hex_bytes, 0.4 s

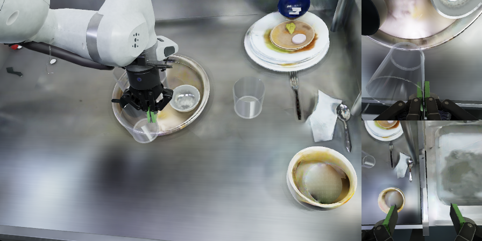R 401 317 297, 6 87 48, 99 0 -12, 87. L -178 597 470, -8 98 -18, 99 6 -12, 5. Camera 721, -13 79 59, 99 17 0

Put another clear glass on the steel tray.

80080080080080080000599A84077C800800800FFA
